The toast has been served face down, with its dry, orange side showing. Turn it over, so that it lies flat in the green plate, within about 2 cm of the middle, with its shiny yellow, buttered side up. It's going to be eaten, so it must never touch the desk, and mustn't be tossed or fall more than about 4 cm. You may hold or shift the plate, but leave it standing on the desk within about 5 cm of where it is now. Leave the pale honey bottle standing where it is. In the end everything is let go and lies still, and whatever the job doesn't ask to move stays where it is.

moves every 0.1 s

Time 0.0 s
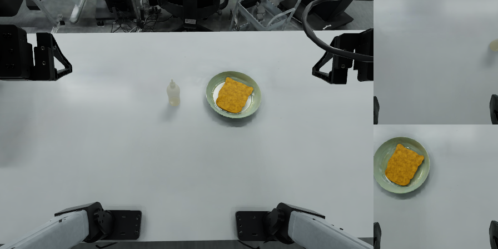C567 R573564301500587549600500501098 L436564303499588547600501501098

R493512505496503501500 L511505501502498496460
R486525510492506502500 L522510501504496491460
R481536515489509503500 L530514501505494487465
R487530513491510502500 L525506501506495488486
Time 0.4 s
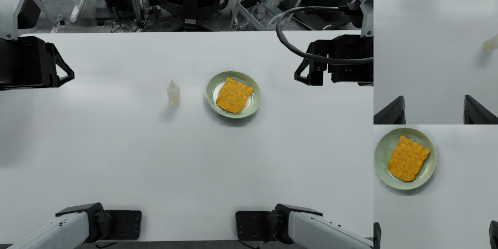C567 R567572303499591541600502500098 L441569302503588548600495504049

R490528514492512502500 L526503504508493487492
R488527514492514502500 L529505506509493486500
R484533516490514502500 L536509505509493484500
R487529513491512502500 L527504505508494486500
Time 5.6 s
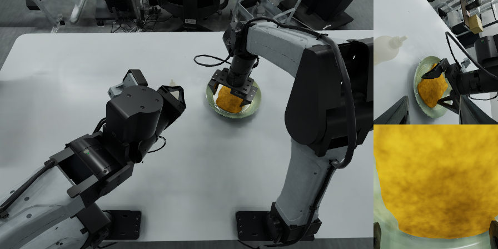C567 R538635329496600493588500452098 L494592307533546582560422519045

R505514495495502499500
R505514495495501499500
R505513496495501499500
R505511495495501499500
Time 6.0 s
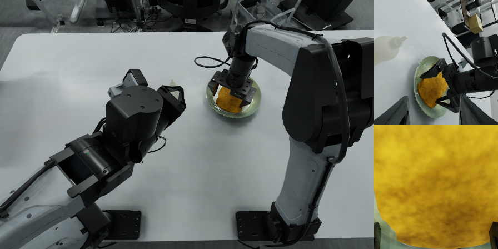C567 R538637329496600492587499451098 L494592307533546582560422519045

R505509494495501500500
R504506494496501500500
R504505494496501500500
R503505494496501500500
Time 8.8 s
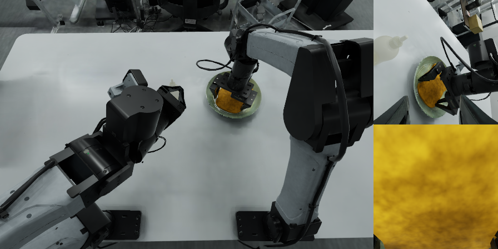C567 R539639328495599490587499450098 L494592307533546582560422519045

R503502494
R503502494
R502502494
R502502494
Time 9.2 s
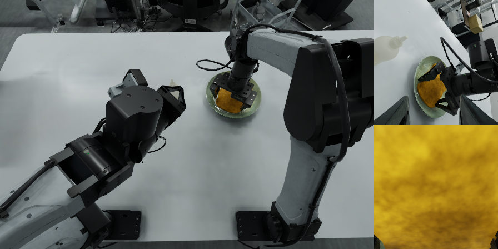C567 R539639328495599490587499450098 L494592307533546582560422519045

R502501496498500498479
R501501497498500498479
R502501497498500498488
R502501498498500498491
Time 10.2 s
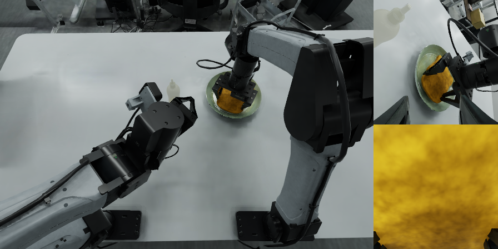C567 R540637326497599486587496451086 L502600305535546582558421520045

R500455506502497500490 L529494510512489479500
R499459507503497501490 L525492509511490482500
R500457504503490501490 L526496508510490481500
R500454500502484501490 L528491510512488477500
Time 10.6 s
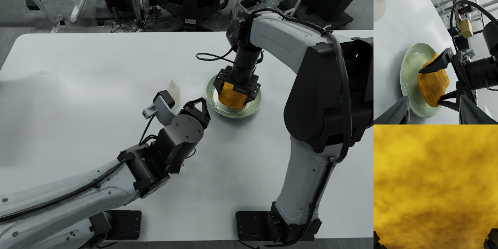C567 R540629326498599484589495456086 L511604307534536587546413518045

R500456502504485501490 L524491508510490480500
R499454502504482501490 L526495506510490480500
R499454499504480501490 L529489508512489476500
R498459500504483501490 L526488507511491480500
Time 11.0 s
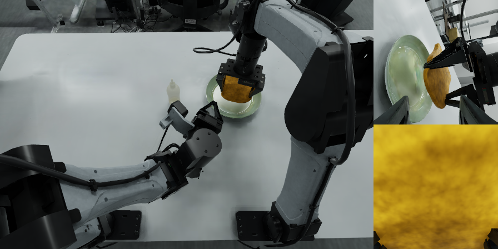C567 R541621326500599484595495470086 L520611307532527591535407515045

R498468501504489501490 L527489507510491479500
R498476500504494501490 L524484508511490478500
R497479502505496502490 L526487507510491479500
R496479504506497502490 L517491504507494484500
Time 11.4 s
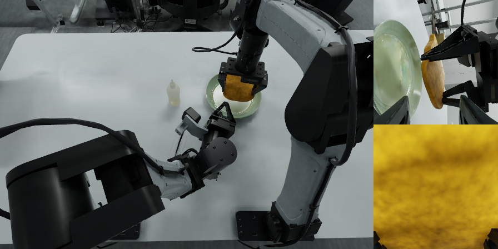C567 R542619325501598482597494477086 L528613309529516594521403510045

R496479505506498502490 L512489504506494486500
R495480505506499502490 L512489504506494487500
R496480505506499502490 L515493503505495488500
R495480505506499502490 L513498501504496491500
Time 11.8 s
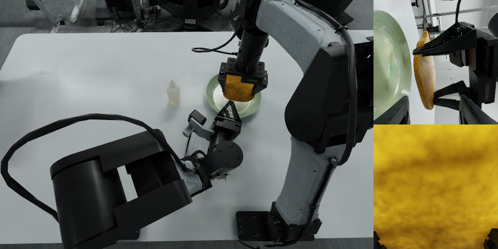C567 R542619325501598482597494478086 L532612309527509596511401506045

R496480505506499502490 L509497502503496492500
R495480505506499502490 L509497502503497492500
R495480506506499502490 L509497502503497492500
R495480506506500502490 L510499501503497493500
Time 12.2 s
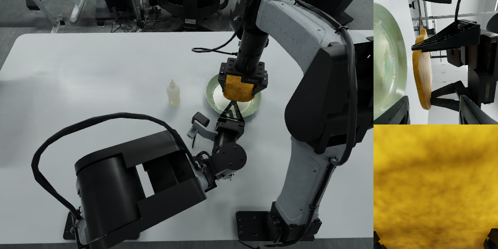C567 R542619325502598482597494478086 L534613310524505597506400504045

R495480506506500502490 L508499500502498494500
R495480506507500502490 L506498500502499496500
R495480506507500502490 L503497500501499497500
R495480506507500502490 L503497500
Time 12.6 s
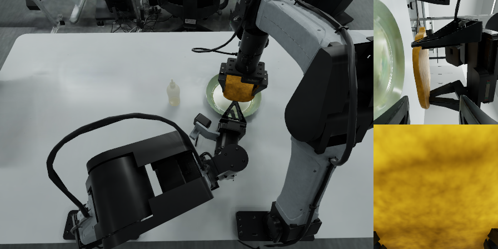C567 R542619325502598482597494478086 L535613310523503597503400503045

R495480506507500502490 L503498500
R495480506507500502490 L504498500
R496482506506500502490 L504498500
R496487506504500501490 L504498500
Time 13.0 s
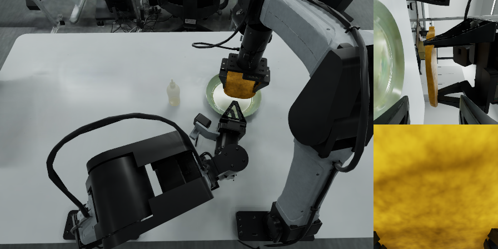C567 R542614326501599487597497478086 L535613310523503597503400503045

R496494503 L504499500
R497500500 L504499500
R497502499 L503499500
R497502499 L502500499
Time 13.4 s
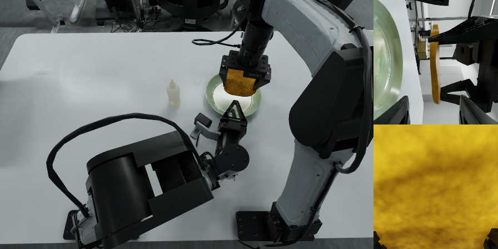C567 R541613326500599488597497478086 L535612310523503597502400502045

R497502500 L502501499
R497502500 L502501499
R497502500 L502501500
R497502500
R497502500 L502501500
R498502500 L502501500
R499502501 L502501500
R499502501
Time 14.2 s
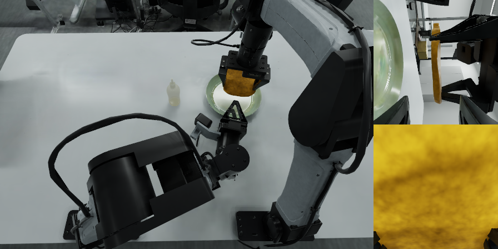C567 R541613326500599488598497478086 L536612310523503597502400502045

R499502501
R499503500
R499504500
R499504500
R499504500
R499504500
R499504500 L504500511
R499504500 L508499519
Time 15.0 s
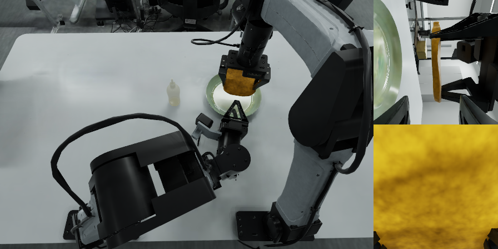C567 R541613326500599488598497478086 L537612311523502597500400502045

R499504500 L509500523
R500504500 L506502524
R500503500 L503506522499501503500
R500503500 L503507518499502503500
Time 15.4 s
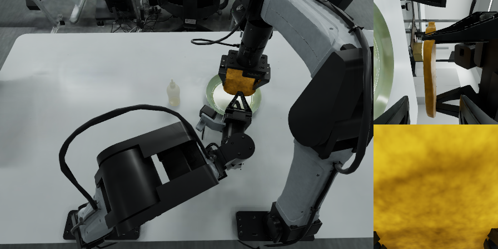C567 R541613326500599488597497478086 L539611317521500598498400501045

R500503500 L503506515499502503500
R500503500 L503505513499502503500
R500503500 L503504512499502503487
R500503500 L503504512499501503487
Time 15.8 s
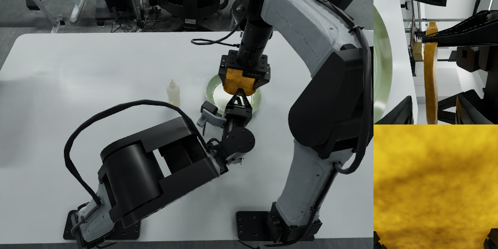C567 R541613326500599488597497478086 L540611320522500598498400501039

R500503500 L502505513499501503493
R500503500 L501505512499501503500
R500503500 L500505510499501503467
R500503500 L499505507499501503467
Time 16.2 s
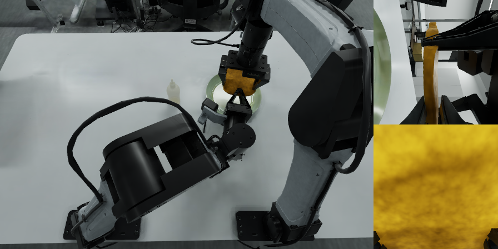C567 R541613326500599488597497478086 L540611322522501598499400501007

R500503500 L500504505499502503487
R500503500 L500502505499502503500
R500503500 L500503505499502503500
R500502500 L500502505499502503500
R500502500 L500502505499501503499
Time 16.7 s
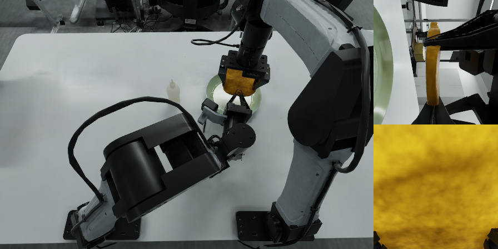C567 R541613326501599488597497478086 L540612322522501598499400501001

L500502505499501503499
L500501505
L500501505
L500501505
L500501505
L500501505
L500500504
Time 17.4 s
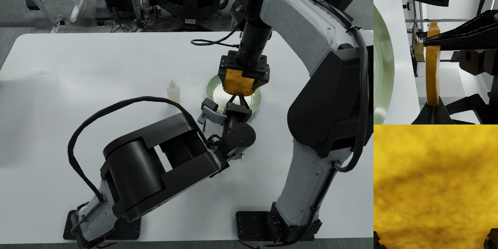C567 R541614327500599488597497478086 L540612323522502598499400502001

L500500503
R500500498 L500500503
R501499498 L500500502
R501499497
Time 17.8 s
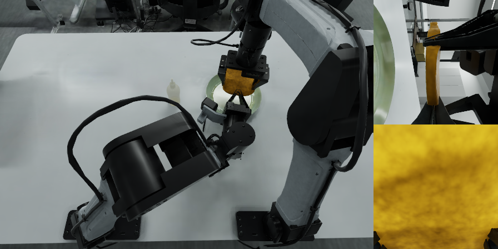C567 R541614327500599489597497478086 L540612323522502598500400502001

R501499497
R501499497
R501499497 L501499501500501502521
R501499496 L500499501500501502521
R501499496 L500499501500501501515
R500498497 L499498500
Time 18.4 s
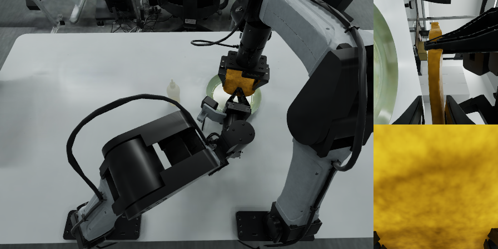C567 R541614327501599488597496478086 L540613324523503597503400503021

R500498499 L499496499
L499495498
L499496501501499498505
L500496504501499498505
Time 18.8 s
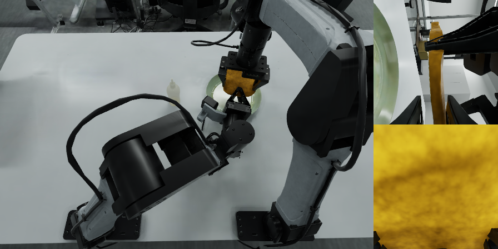C567 R541614326501599487597496478086 L541613324524504597504400503024

L500496507
L501497508
L501500507
L500503503
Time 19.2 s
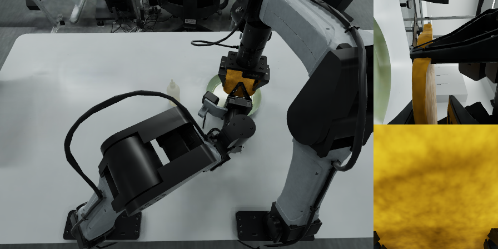C567 R541614326501599487597496478086 L541611327523502597502400502026

L500505501
L499505499500499499474
L499505499500499499474
L498502499500499498490
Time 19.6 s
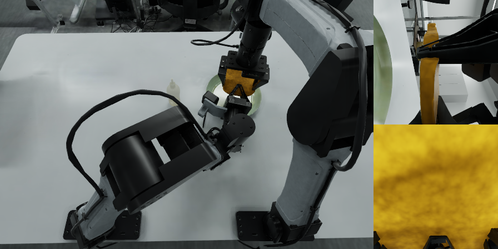C567 R541614327500599487597497478086 L541612328523503597502400502004

L499502498
L500502497
L500502497
L500502497
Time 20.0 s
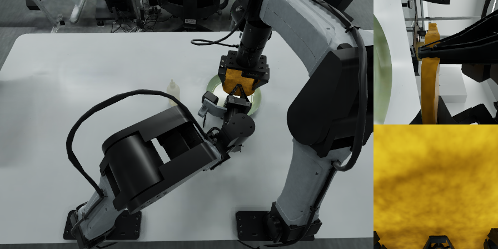C567 R541614327500599487597497478086 L541612328523503597500400503003

L500502497
L500502497
L500502497
L499502498
L499502499
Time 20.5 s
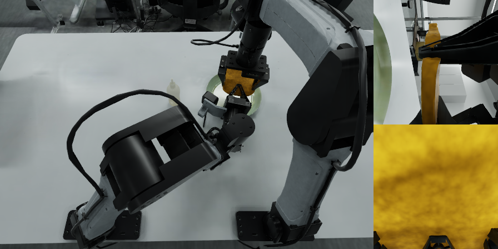C567 R541614327500599487597497478086 L541612328523503597500400503003

L499502499
L499502499
L499502499
L499502499
L499502499
L499502499
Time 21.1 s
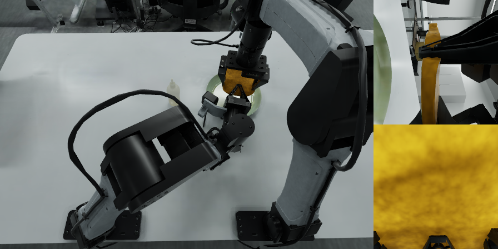C567 R541614327500599487597497478086 L541612328523502597500400502003

hold
hold
R501500499500500500514 L499502499
R501500499500500500513
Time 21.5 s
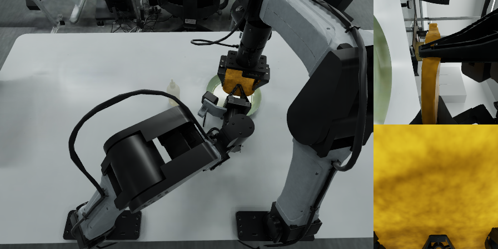C567 R541614327500599487597497478093 L541613328523502597502400502003

R501500499500500500510
hold
L500497500500500497497
L500497500500500496497
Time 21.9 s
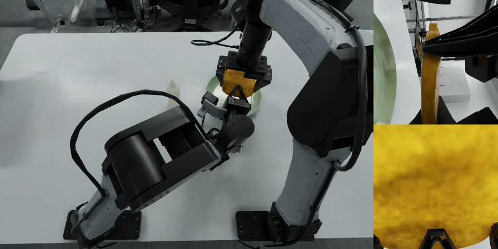C567 R541614326500599487597497477098 L541613328523503597504400502004

R500487501505499501500 L500497500500500496497
R500473502509499501500 L500497500500500496497
R509461502513499502500 L500497500500500496497
R518455501515499503500 L499497501500500496497
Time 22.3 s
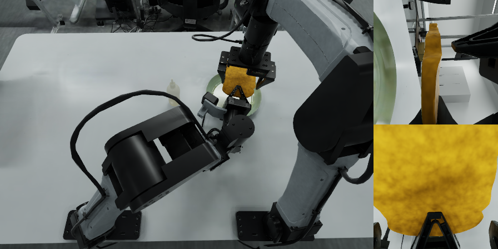C567 R541607326499600493597500477098 L541613327523503597504400502004

R517467501511499502500 L499497501500500497497
R527478500509499502500 L500497500
R532487499507498501500 L500496501
R536489498508497501500 L500496501
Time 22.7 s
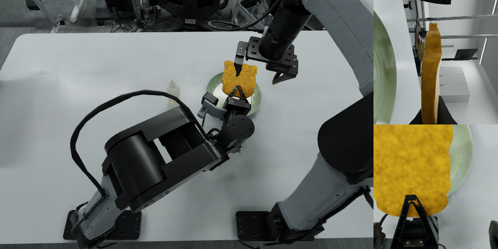C567 R551599324498600501597503475098 L541614327523503597503400503004

R539483501511497502500 L500496501504500513497
R538479502513496502500 L500496501508500528497
R537480503513495503500 L500496501511500540497
R537482503512495503500 L500496501512500546497
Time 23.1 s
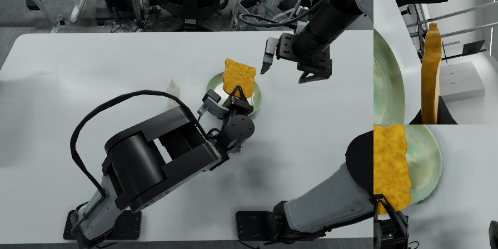C567 R565593321497600510596505474098 L541613327523504597527404497004

R536483504512494503500 L500496501513500550497
R535483504512494503500 L500496501514500551497
R521488505510494502500 L500496501516500559497
R507492507508494502500 L500496501517500567497
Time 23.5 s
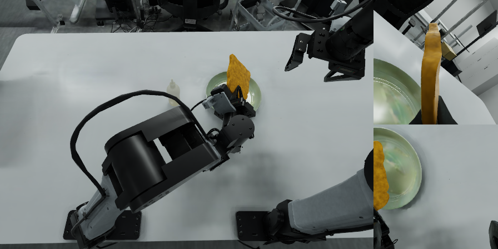C567 R577590320496599516596508473098 L541613327522504598565425488004

R498496509506494502500 L500496501519500573497
R495498509505494502500 L500496501520501576497
R495498509504495502500 L500496501520501578497
R496498509504496502500 L500496501520501579497
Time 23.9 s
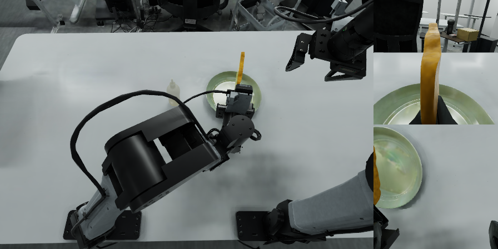C567 R577589320495598517597509476098 L541613327521503598597489480004

R496497509504497501500 L501496501520501579497
R497497509504497501500 L501496501521501579497
R497497509504497501500 L501496501521501579497
R497497509504497501500 L501495501521501579497
